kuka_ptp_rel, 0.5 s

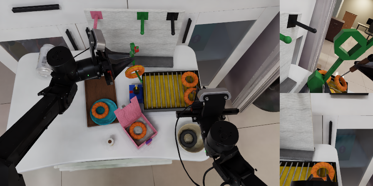R joints 29 78 45 25 23 7, 409 -170 169, 98 6 -21, 6 -100 -1, 16. L joints -13 111 87 31 58 -17, 487 43 222, 32 -95 -1, -89 -30 36, 18. Camera 158 12 761, 38 0 -93, 1 -100 0

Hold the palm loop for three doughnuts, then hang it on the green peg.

R: PTP_REL {A1 3.87, A2 -8.64, A3 -6.13, A4 5.75, A5 4.26, A6 -3.71}
R: GRIP(0.0)
L: GRIP(0.0)
